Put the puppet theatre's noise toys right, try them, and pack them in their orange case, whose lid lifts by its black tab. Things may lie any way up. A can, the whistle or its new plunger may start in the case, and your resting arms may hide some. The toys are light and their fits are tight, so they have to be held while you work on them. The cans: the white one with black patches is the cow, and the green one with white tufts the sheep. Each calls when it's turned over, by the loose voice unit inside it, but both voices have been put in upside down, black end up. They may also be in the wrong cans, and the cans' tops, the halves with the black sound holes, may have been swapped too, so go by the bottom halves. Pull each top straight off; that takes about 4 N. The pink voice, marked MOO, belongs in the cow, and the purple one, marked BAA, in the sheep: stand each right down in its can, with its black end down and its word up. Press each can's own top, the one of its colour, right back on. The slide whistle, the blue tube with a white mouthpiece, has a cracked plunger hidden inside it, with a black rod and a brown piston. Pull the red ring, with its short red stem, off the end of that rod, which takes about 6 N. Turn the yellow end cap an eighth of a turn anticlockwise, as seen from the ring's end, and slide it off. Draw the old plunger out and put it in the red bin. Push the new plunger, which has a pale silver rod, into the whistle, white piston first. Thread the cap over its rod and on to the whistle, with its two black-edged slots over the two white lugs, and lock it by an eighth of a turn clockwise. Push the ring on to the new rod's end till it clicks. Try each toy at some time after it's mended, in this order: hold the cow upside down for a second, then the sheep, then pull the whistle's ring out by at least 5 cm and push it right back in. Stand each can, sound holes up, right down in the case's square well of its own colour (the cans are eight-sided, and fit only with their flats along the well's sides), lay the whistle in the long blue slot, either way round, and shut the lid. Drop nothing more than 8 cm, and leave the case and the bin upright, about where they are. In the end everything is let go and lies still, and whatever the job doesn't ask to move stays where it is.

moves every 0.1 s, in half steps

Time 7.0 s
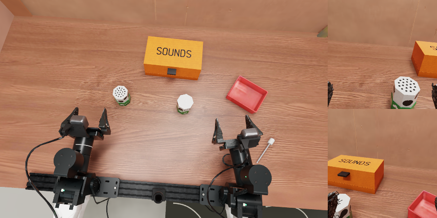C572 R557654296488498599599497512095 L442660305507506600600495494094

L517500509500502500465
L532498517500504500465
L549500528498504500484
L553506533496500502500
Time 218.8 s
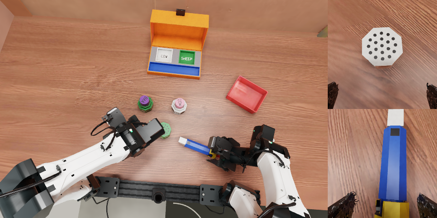C572 R546692272436575517531505595062 L462685295460578549578500563085

R498478520512500505500 L469532517513488507500
R498478522512502505500 L468524501501496514500
R498478522512502505500 L475518492497498514500
R498478522510502505500 L479516492497500512500
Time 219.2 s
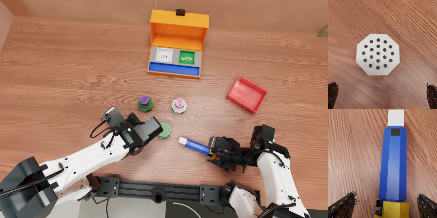C572 R546692272436575517531505595062 L461686297460576551576496565085

R498478522510502505500 L479516492497500512500
R500478522510502505500 L479516492497500512500
R500478522510502505500 L479518492495500512500
R500478522510502505500 L481516492495500512500
R500478522510502505500 L481518492495500510500
R500478522510502505500 L481518492495500510500
R500480520510502505500 L481518492495500512500
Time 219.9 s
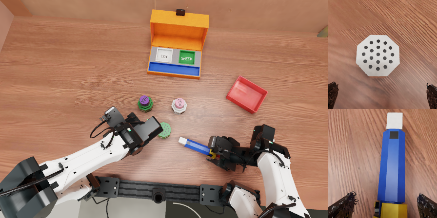C572 R545691273435574518531504595062 L461686298459575552576496565085

R500484518508502503500 L481518490495500512500
R501488512506500501500 L481518490495500512500
R503490510 L481516490495500512500
R503492510 L481516490495500512500
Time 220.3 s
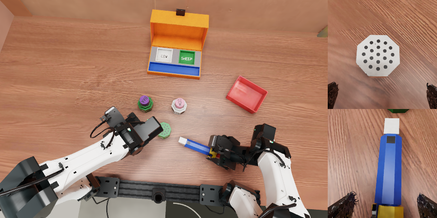C572 R545690274434573519531503595062 L461686298459575552576496565085

R503494510 L481516490495500512500
R503494508 L481516492495500512500
R503494508 L481516492495500512500
R503494508 L483514491497500510500
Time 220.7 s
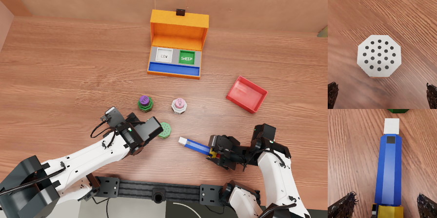C572 R545690274434573520531503595062 L461686297458575551576497565085

R503494510 L485512491497500508500
R503494508 L485512491497500508500
R503494508 L485512491497500508500
R503494508 L485512491497500508500
R503494508 L485512493497500508500
R503496506 L487510493497500508500
R503496506 L487510493497500508500
R503496506 L487510493497500508500
R503496506 L487510493497500506500
R503496506 L487510493497500506500
R503496506 L490510495499500506500
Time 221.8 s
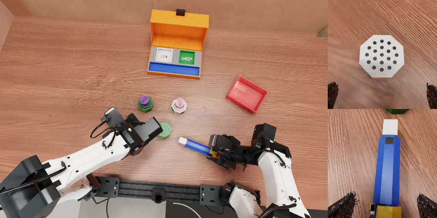C572 R545690274434573520531502595062 L460687297458575551576498565085

R503496506 L490508495499500506500
R500498504 L490508495499500506500
L490508495499500506500
L492508495497500506500
L492508495
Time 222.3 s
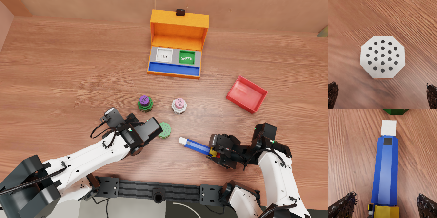C572 R545689275434572521531501595062 L460687297457575551576499565085

L492508495
L494506497
L494506497
L494506497
L494506497
L494506497
L494506497
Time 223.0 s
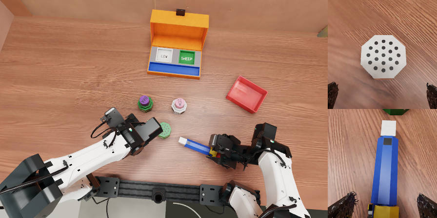C572 R545689275434572521531501595062 L459687297457575551576500565085

L494504497
L496502498
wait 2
L485520507
L473538516498498502500
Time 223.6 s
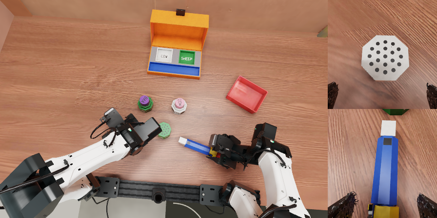C572 R545689275434572521531501595062 L458690298456574550575499567085

L466546523496498504500
L468546529495500507500
L474546528492504505500
L478546524490504503500
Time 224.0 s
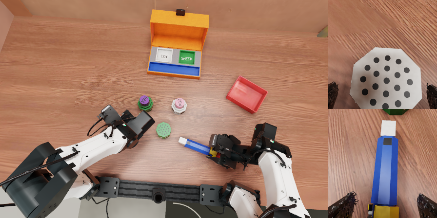C572 R545689275434572521531501595062 L454697303455574549572498569085

L487532511488506503500
L496518500490508503500
L504502504496506500500
L505494510500504500500
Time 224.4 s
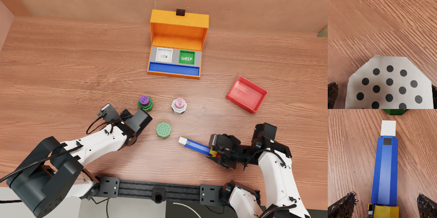C572 R545689275434572521531501595062 L452700304454574548573501569085

L507494509
L507494509
L507494509
L507494509
L507494509
L507494507
L507494507
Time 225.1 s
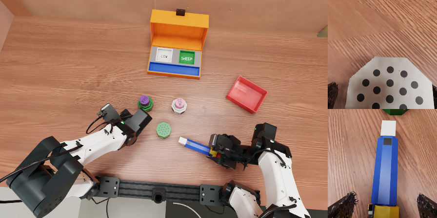C572 R545689275434572521531501595062 L451700304453574548573502568085

L507494507
L507494507
L507494507
L507494507
L507494507
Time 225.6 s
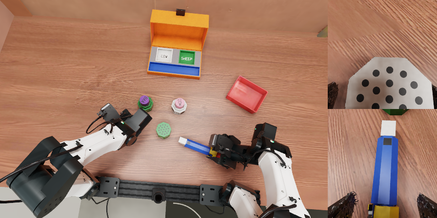C572 R545689275434572521531501595062 L451700304453574548573502568085

L507494507
L507496505
L504498504
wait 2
L502500500500500498494
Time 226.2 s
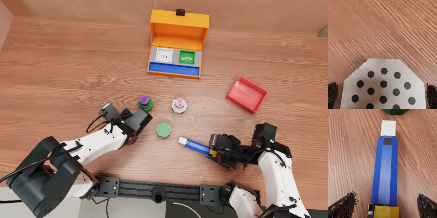C572 R545689275434572521531501595062 L452699305454574548574502568084

L502500500500500500494
L502500500500500500488
L502500500500500500488
L502500500500500500488
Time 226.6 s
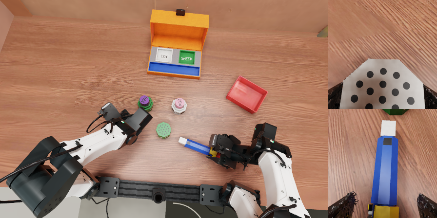C572 R545689275434572521531501595062 L452699305454574549574501568068

L502500500500500500488
L500500500500500500488
L500502498500500500488
L500502498500500500488
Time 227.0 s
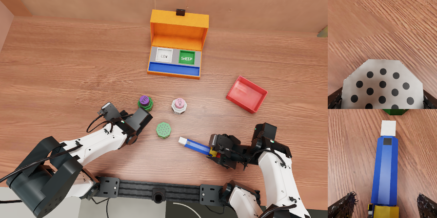C572 R545689275434572521531501595062 L452699306454574549574501568056

L500502498500500500494
L500502498500500500494
L510462501504504498494
L522426502505508493504
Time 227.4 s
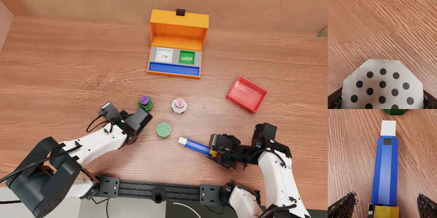C572 R545689275434572521531501595062 L452697305454574548574502568056

L570414494507530487500
L615426482507552483500
L641450465503570488500
L649460459501578492500
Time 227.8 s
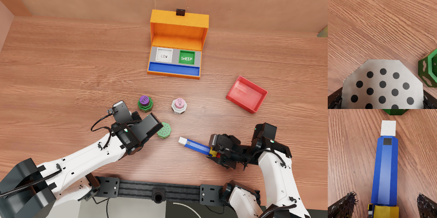C572 R545689275434572521531501595062 L467686304471574561586493550056

L649460457504582496500
L653454458508584495500
L649460457508586501500
L649470455508588505500
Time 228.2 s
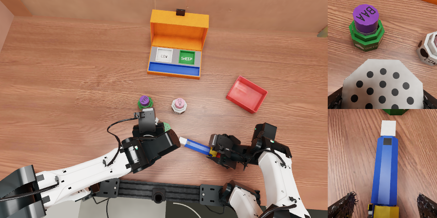C572 R545689275434572521531501595062 L495679297507571570599487503056

L624478471511578511500
L603488487512568517500
L571498510508546519500
L556502525503532516500
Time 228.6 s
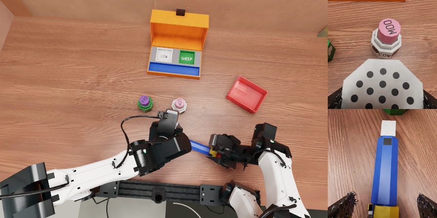C572 R545689275434572521531501595062 L509677296525567570596491475056

L538500519501520508500
L519500510498512504500
L510500501498508502500
L510498501
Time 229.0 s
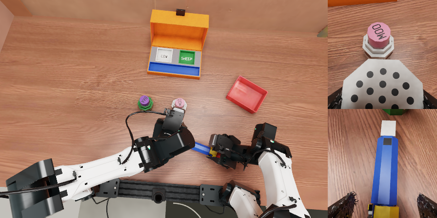C572 R545689275434572521531501595062 L513677298527567569595495468056

L508500501
L508498501
L508500501
L508500501
L508500501
L508498501
L508498501
